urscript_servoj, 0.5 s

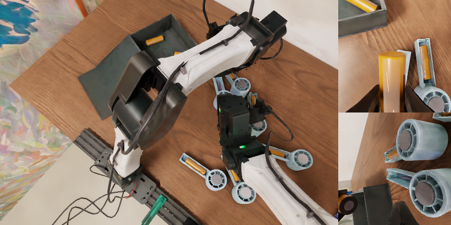R joints 54 114 69 12 23 90, 372 136 106, 77 37 -52, -33 -46 -82, 0. L joints -15 111 96 -62 -22 -67, 424 213 147, 29 31 -90, 82 -57 7, 21. Camera 57 118 704, 26 21 -94, 61 -79 -1
servoj([0.9433, 1.9886, 1.1969, 0.2125, 0.3972, 1.5670]) # right
rq_move(255) # right
servoj([-0.2609, 1.9323, 1.6817, -1.0829, -0.3788, -1.1689]) # left
rq_move(199) # left

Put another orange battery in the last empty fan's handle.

servoj([-0.2885, 1.9825, 1.5702, -0.9388, -0.3870, -1.0233]) # left
rq_move(230) # left
